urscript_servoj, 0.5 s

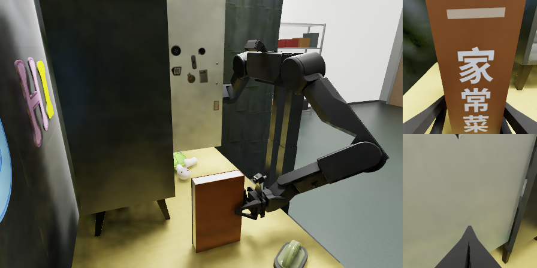R joints 15 51 -8 -102 -51 57 -2, 308 -264 342, 48 88 0, 88 -48 -1, 0. L joints -11 -48 -42 95 54 30 41, 336 333 141, 100 -2 0, -2 -100 -1, 57. Camera 676 933 651, -32 -88 -34, -94 35 0
servoj([0.2608, 0.8965, -0.1420, -1.7820, -0.8872, 1.0010, -0.0277]) # right
rq_move(255) # right
servoj([-0.1860, -0.8400, -0.7406, 1.6512, 0.9436, 0.5284, 0.7239]) # left
rq_move(110) # left

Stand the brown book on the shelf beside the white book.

servoj([-0.1804, -0.8272, -0.7436, 1.6444, 0.9408, 0.5306, 0.7236]) # left
rq_move(255) # left
